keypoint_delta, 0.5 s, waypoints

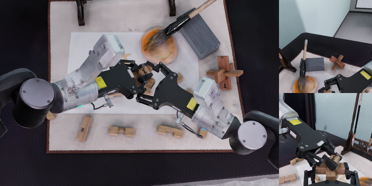R -7 722 268, -85 0 53, 53 0 85, 61. L -9 699 274, 75 51 43, 48 3 -88, 17. Camera 860, -2 95 31, 100 2 0

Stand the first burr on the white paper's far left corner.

R519498542504500456435498396 L488496533506502449536503423
